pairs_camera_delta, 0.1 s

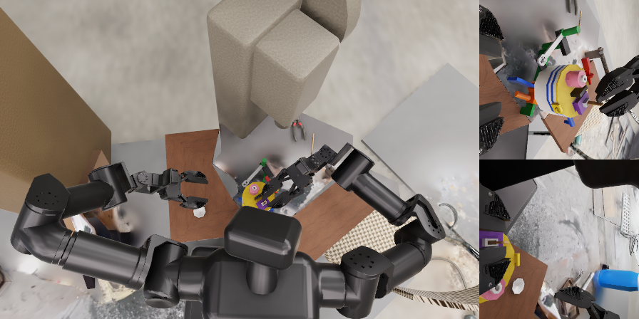R 97 138 1100, -73 63 27, -57 -78 27, 18. L -117 111 1145, 81 17 56, 4 94 -33, 55. Camera 1302, 1 -32 -95

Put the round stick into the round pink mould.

R: position x=+35 y=-20 z=-7 rotation rx=+4.7 ry=+2.0 rz=-2.9 grip=+1 | L: position x=+0 y=+0 z=+0 rotation rx=+0.0 ry=-0.1 rz=+0.0 grip=+1
